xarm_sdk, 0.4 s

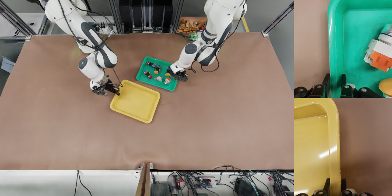R 472 -222 55, 14 33 -93, -32 -88 -36, 15. L 327 262 27, 0 -1 -100, -35 -94 1, 16. Camera 828 26 939, -34 -2 -94, 0 100 -2
right.set_servo_cartesian([472.4, -221.8, 54.6, -159.2, -1.1, -20.7])
right.set_gripper_position(147)
left.set_servo_cartesian([327.0, 261.7, 27.4, 179.7, -0.1, -20.7])
left.set_gripper_position(159)

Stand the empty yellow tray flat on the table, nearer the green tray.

right.set_servo_cartesian([473.4, -206.9, 28.8, -159.7, 0.0, -19.2])
right.set_gripper_position(0)
left.set_servo_cartesian([321.7, 265.0, 26.3, 179.7, 0.2, -21.0])
left.set_gripper_position(4)
